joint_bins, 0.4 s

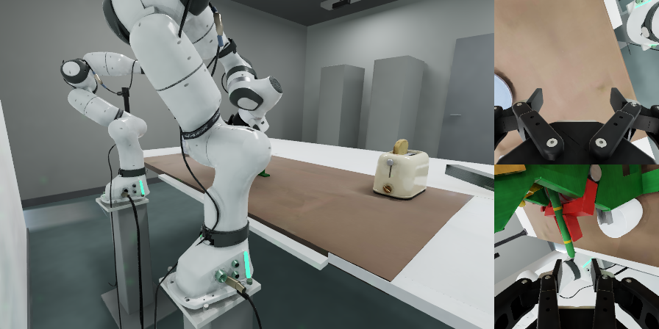R joints 2 -36 33 -156 85 120 1, 272 -22 200, -4 80 -60, -31 -58 -75, 39. L joints -44 -58 23 -145 20 90 88, 283 398 271, 0 1 -100, -90 43 0, 87. Camera -346 -914 327, 62 75 -22, 77 -64 0

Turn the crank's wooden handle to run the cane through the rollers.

119 129 117 128 111 120 183 133 128 128 128 128 128 128 128 255
